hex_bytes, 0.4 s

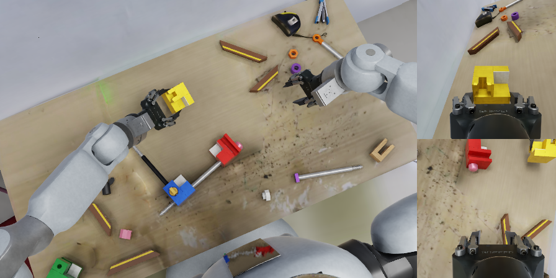R 224 1100 372, -36 92 13, -57 -33 75, 49. L -100 1165 376, 48 65 59, 50 36 -79, 66. Camera 1239, 0 98 22, 100 0 0

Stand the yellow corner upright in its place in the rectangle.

80080080080080080082484F8A87BE80464DB26C08
